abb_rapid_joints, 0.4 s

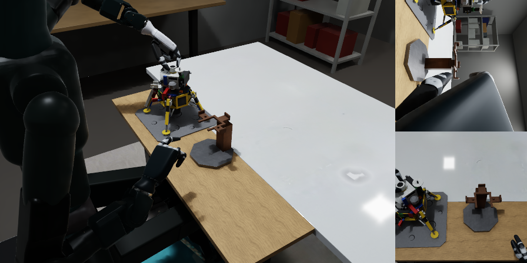R joints 17 -12 14 -23 -105 2 -36, 307 -125 169, 82 56 -4, 4 1 100, 28, tips -29 57 214, -22 101 208, -28 67 143, -46 80 131, -69 90 130. L joints -95 69 -114 4 -36 -8 -4, 481 232 222, -2 -66 -75, 100 -2 0, 28, tips 7 69 218, 1 117 214, 16 74 153, 34 84 140, 58 94 142. Camera -34 -789 747, 42 69 -58, 85 -52 -1
T_ROB_R: MoveAbsJ [17.5,-12.2,14.3,-23.2,-105.1,2.2,-36.4], vmax, fine, tool0;
T_ROB_R: g_MoveTo 27.7;
T_ROB_R: Set_thumb [-29.4,57.0,214.2];
T_ROB_R: Set_index [-22.0,100.9,207.5];
T_ROB_R: Set_middle [-28.0,66.8,143.3];
T_ROB_R: Set_ring [-45.8,79.9,130.8];
T_ROB_R: Set_little [-69.2,89.6,130.0];
T_ROB_L: MoveAbsJ [-94.9,68.9,-113.6,3.9,-36.4,-8.3,-3.6], vmax, fine, tool0;
T_ROB_L: g_MoveTo 27.7;
T_ROB_L: Set_thumb [7.0,69.1,218.4];
T_ROB_L: Set_index [1.5,117.0,213.8];
T_ROB_L: Set_middle [15.7,73.5,152.9];
T_ROB_L: Set_ring [34.2,84.2,140.5];
T_ROB_L: Set_little [58.2,94.2,142.2];

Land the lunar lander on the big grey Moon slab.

T_ROB_R: g_MoveTo 34.7;
T_ROB_R: Set_thumb [-29.6,57.7,214.1];
T_ROB_R: Set_middle [-27.9,66.8,143.1];
T_ROB_L: MoveAbsJ [-92.9,68.5,-111.8,4.2,-35.9,-7.9,-4.0], vmax, fine, tool0;
T_ROB_L: g_MoveTo 0.0;
T_ROB_L: Set_thumb [7.0,69.3,218.4];
T_ROB_L: Set_index [1.5,116.7,213.7];
